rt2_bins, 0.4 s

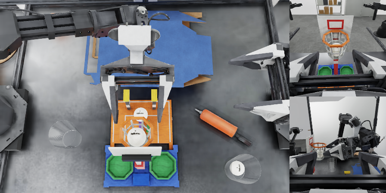R -2 -172 320, 0 100 5, 100 1 -3, 81. L -53 20 262, -98 0 -17, 0 100 0, 80. Camera -173 -7 781, 30 2 -95, 0 -100 -2

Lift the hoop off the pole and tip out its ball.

0 128 128 128 128 128 128 0 114 127 126 128 128 128 2
